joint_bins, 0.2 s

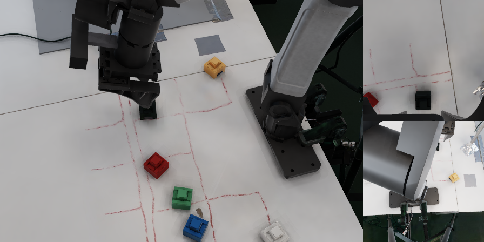R joints -27 83 54 -46 -4 -15, 227 -113 69, 27 -5 -96, -20 -98 0, 55. Camera 310 375 721, -16 -52 -84, -96 29 0

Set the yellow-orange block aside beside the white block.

113 116 117 122 131 140 187
